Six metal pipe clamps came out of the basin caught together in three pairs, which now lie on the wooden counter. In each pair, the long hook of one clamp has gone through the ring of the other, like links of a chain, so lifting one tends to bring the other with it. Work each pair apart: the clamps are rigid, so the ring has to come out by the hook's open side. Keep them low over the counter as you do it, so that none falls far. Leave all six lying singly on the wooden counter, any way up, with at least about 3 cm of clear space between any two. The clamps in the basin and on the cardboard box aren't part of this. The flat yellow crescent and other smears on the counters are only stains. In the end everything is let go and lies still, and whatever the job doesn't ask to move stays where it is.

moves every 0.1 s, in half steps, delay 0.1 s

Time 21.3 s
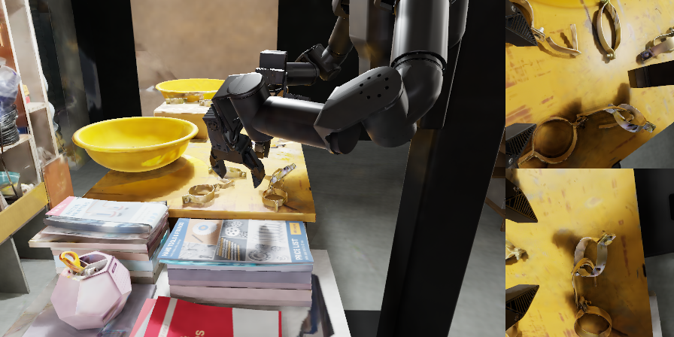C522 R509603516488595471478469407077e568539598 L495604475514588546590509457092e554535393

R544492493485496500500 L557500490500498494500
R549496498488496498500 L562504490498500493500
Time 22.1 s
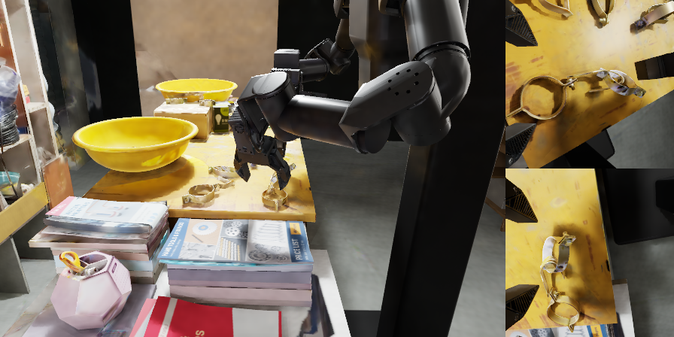C522 R522600514490590458482457411077e577534605 L511604472518587545590504457092e562532386

R513498498 L518502497
R513498500498498499500 L516500496499500498500
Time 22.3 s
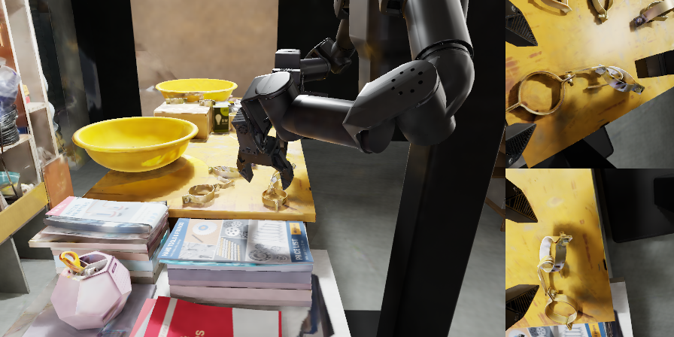C522 R523600513491590457482456412077e578534606 L512604472518587546590503457092e563532385

R513498500 L516500496
R510500501498500501500 L511500499
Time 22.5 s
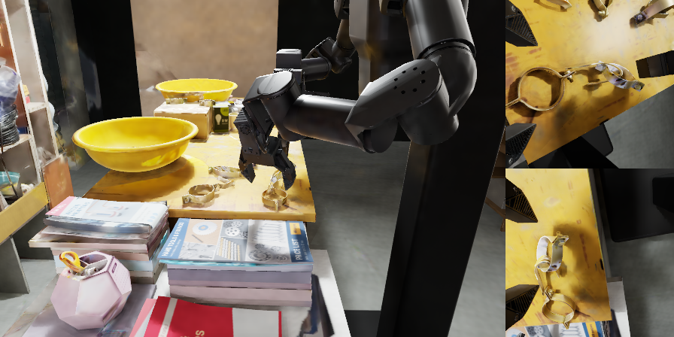C522 R524600513491589456482455412077e579533606 L514604471519587545590502457092e564532385

R506500500 L507502498
hold
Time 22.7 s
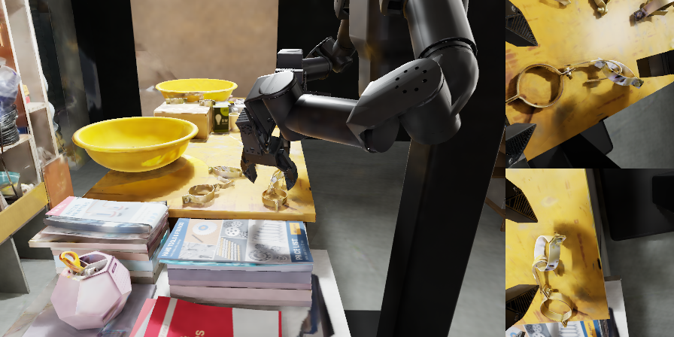C522 R525600513491589455483454413077e579533607 L515604471520587545590502457092e565531384

hold
hold
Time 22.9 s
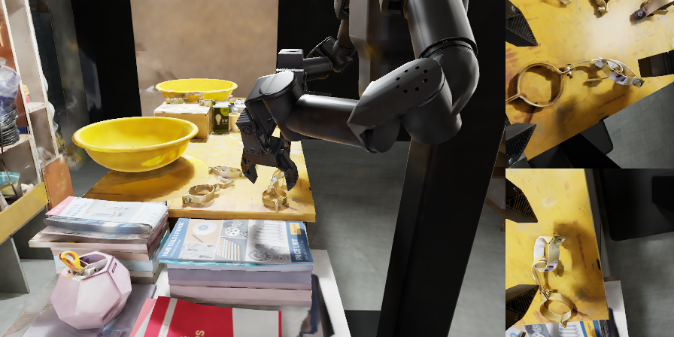C522 R525600513491589455483454413077e580533607 L515604471520587545590502457092e565531384

hold
R496500501499494502500 L500500500499498502500
R492502500498488506500 L500502500496496505500
R486512498497484510500 L504512501493494508500
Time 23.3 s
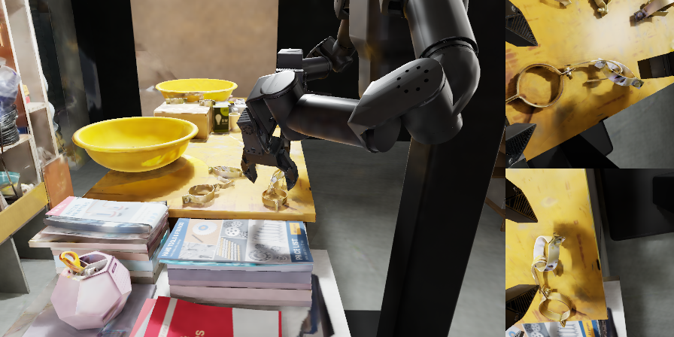C522 R525600513491588454486453413077e579533607 L515604471518588545591503458092e565531384

R487520494497480510500 L508520507493494508500
R493528489495484503500 L514528515498498499500
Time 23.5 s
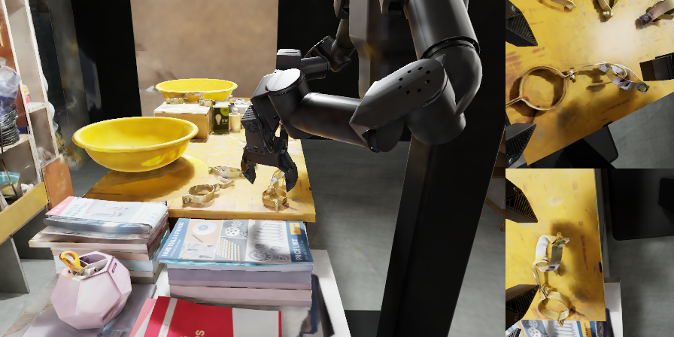C522 R524601513491588453493452413077e577533607 L514605471513589543592505460092e566532384

R496528484492490498500 L514526521504502495500
R500526485493494496500 L507524517504502495500
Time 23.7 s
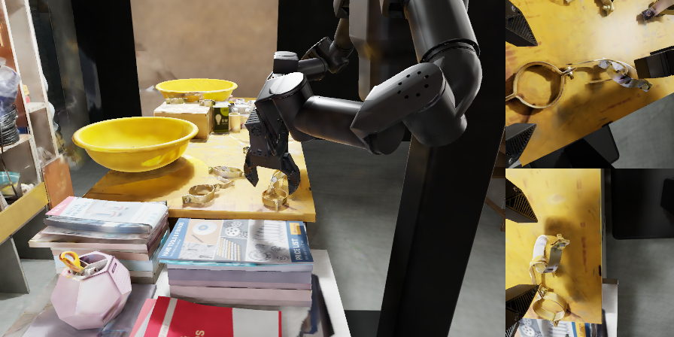C522 R523604511493586450498450414077e575534606 L516608472514589543592504460092e567533385

R500520487495496496500 L504520514504502495500
R501516490497496497500 L502516513
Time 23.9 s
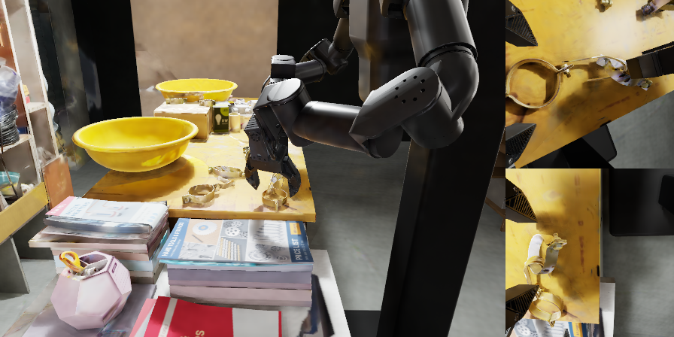C522 R523606510495585448498448415077e574535604 L517610474516588544591503460092e566534387

R500510494 L501510509
R500508494499498498500 L502508507501502498500
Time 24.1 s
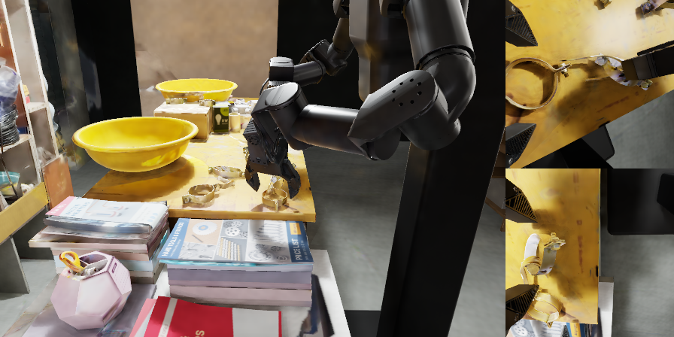C522 R523608509496585447499447415077e573536603 L517612475517588544591502459092e566535388

R502510492497498497500 L502510507501502496500
R503512490495496496500 L501512509501502496500
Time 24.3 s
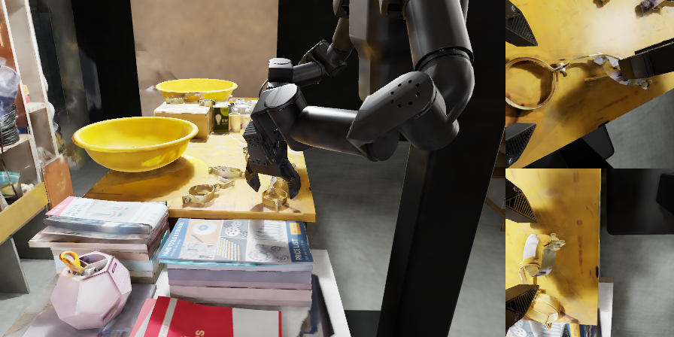C522 R523609509497584447499446416077e573536603 L517613475518588544591502459092e566536388

R502512492 L503512511503502497500
R500508494 L501508509
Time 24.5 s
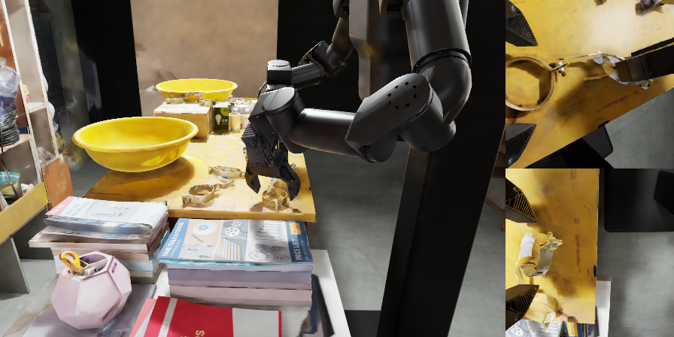C522 R523610508499584445499445416077e572536602 L518614476520587545591501458092e565536389

R502504494498498499460 L501504504501500498460
R501502498498498499460 L499500502501500498460
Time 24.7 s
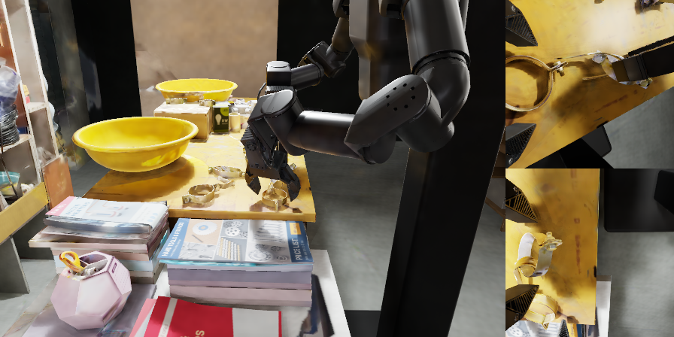C522 R524611507499583445499445417070e572537602 L518615477521587545591500458085e565537390

R500500500500500500460 L499500502500500500460
R500500500500500500460 L499500502500500500460
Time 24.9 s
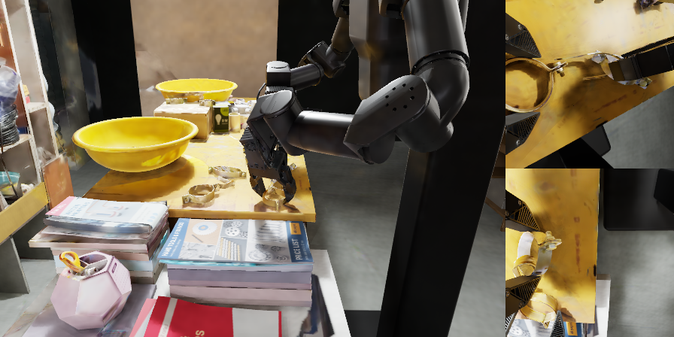C522 R523610507499583444499444417057e572537602 L518614477521587545591500458068e565537390

R500500500500500500460 L499500502500500500460
R502500501500500500460 L500500500500500500460
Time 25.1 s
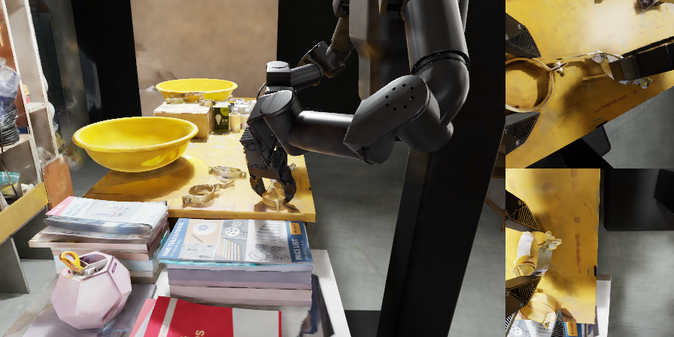C522 R523611507499583444499444417057e572537602 L518615477521587545591500458069e565537390

R502500499 L500500500
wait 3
R499498498500504500490 L500496506503498505490
R497496497501508498490 L501492511505496510490
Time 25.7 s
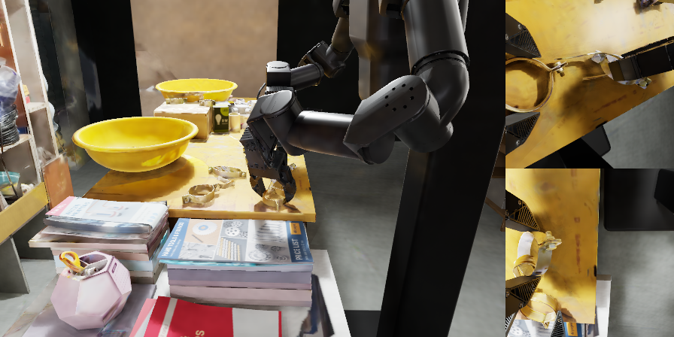C522 R523610507499583444499444417057e572537602 L517614478519587546591502458069e566537390

R497494497501510498490 L508488515509494511490
R493492496498512499490 L507486517509492513490
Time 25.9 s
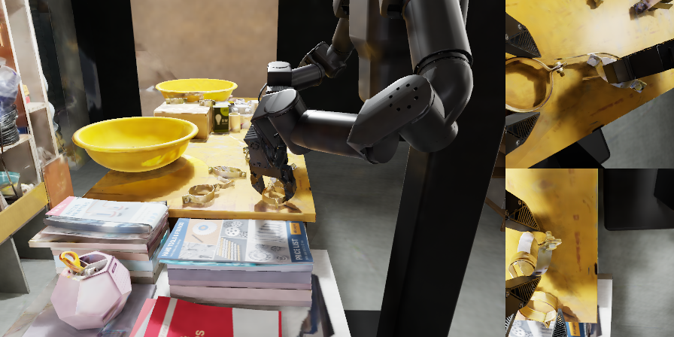C522 R523610507498583445496445417057e573537602 L517613479516586548591506460069e567536389

R495490496498516499490 L511486520509490513490
R494488498500520500490 L512484522510488514490
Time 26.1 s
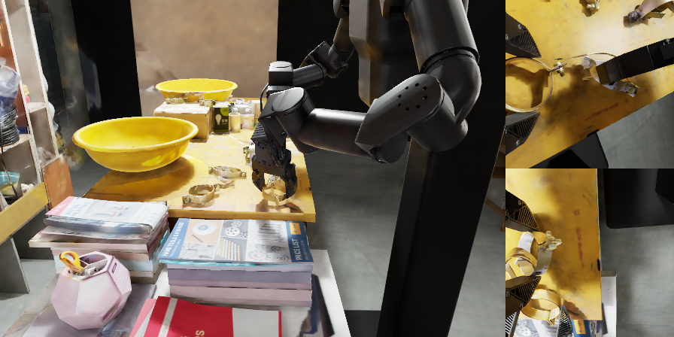C522 R522609506494583445490444417057e575537602 L517611482508585553592514465069e571536387

R498486501502524507490 L515486519511480512490
R499486504503528511490 L518488518510474509490
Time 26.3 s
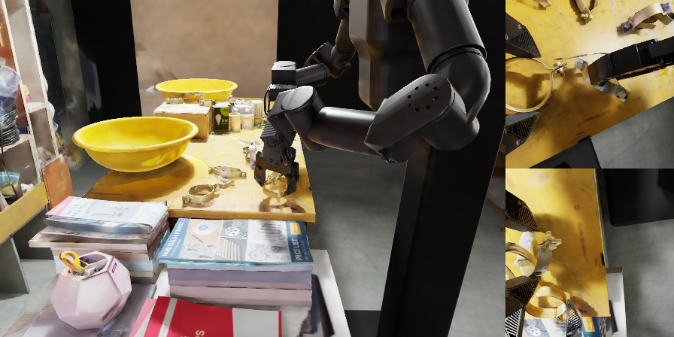C522 R521608506489583446486445418057e578537602 L518610483501583555593519470069e574535386

R510492503503520511490 L519492520510480503490
R516498503502510513490 L516492524511486497490
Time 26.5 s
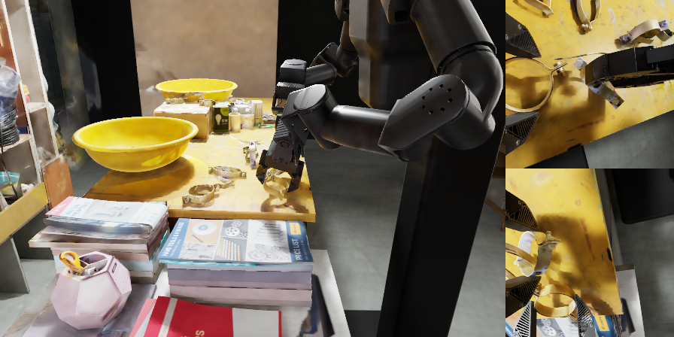C522 R521607507480583449481445419057e584537603 L519609485493581558595523479069e578535386

R516502503502498513490 L501490523511494499490
R518506503503492509490 L496486526510502503490
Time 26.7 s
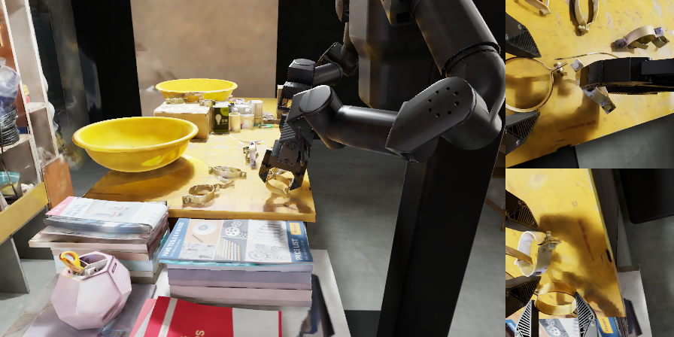C522 R522607507475583450482445418057e588536604 L520608487492579561596523484069e581535386

R515506513509486513490 L489486515507508504490
R520506523512480514490 L485486508505514504490
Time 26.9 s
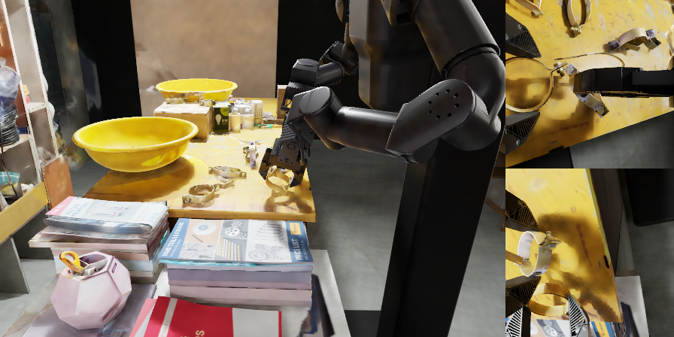C522 R523608508473583451488446417057e589535605 L519607490492577563596524483069e580536387

R519504535516478515490 L487494494498516501490
R512502543519480518490 L490500486492516500490
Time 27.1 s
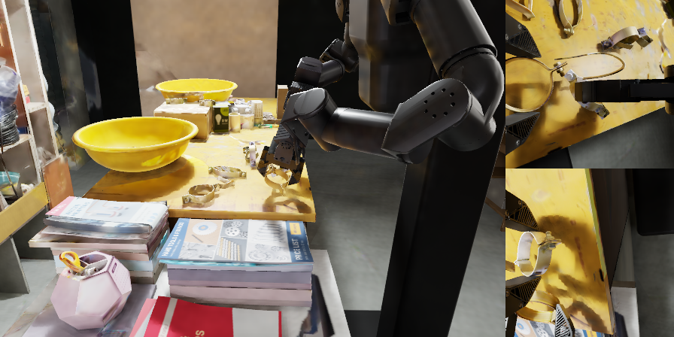C522 R525609511471584453497450413057e589532607 L519606490495576564594525478069e578536387

R511502545521480521490 L497506482491518495490
R513502546520478523490 L498510479490518493490
